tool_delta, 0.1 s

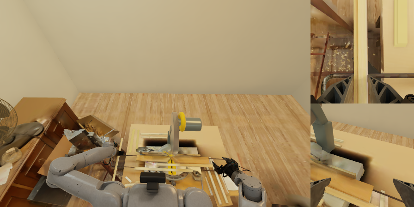R 403 940 316, -23 60 77, 95 -2 30, 78. L -340 1164 440, 2 97 24, 100 -2 -3, 16. Camera 1239, -1 75 66, 100 2 0

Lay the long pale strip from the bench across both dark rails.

L500499502500500500484
